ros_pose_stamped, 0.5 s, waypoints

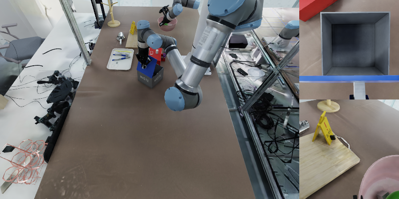R 315 -398 174, 43 -53 -73, -66 -74 14, 5. L 451 247 211, 3 4 -100, -79 61 0, 15. Camera 377 1125 1005, 2 -58 -81, -100 -3 0
right_pose: {position: {x: 0.3147, y: -0.3980, z: 0.1735}, orientation: {x: 0.878, y: -0.310, z: 0.311, w: 0.190}}
right_gripper: {position: 0.0053}
left_pose: {position: {x: 0.4514, y: 0.2469, z: 0.2109}, orientation: {x: -0.442, y: 0.897, z: 0.012, w: 0.021}}
left_gripper: {position: 0.0153}

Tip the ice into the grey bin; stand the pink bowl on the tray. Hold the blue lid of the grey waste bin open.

right_pose: {position: {x: 0.3153, y: -0.3974, z: 0.1824}, orientation: {x: 0.878, y: -0.311, z: 0.311, w: 0.189}}
right_gripper: {position: 0.0000}
left_pose: {position: {x: 0.4572, y: 0.2516, z: 0.2107}, orientation: {x: -0.442, y: 0.897, z: -0.004, w: -0.008}}
left_gripper: {position: 0.0000}
